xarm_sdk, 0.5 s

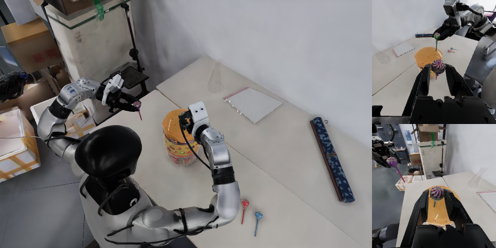R 321 55 290, 25 94 -24, 96 -27 -5, 26. L 229 190 310, 53 -78 -32, -82 -57 1, 26. Camera -94 -339 947, 46 43 -78, 69 -73 0
right.set_servo_cartesian([321.1, 54.6, 289.7, -168.9, -75.7, 63.7])
right.set_gripper_position(273)
left.set_servo_cartesian([228.8, 190.2, 309.6, 177.8, -71.4, -53.4])
left.set_gripper_position(275)

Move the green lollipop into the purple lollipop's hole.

right.set_servo_cartesian([320.4, 55.7, 288.2, -169.3, -75.5, 64.1])
right.set_gripper_position(417)
left.set_servo_cartesian([243.6, 168.8, 307.7, 177.7, -70.5, -53.1])
left.set_gripper_position(0)
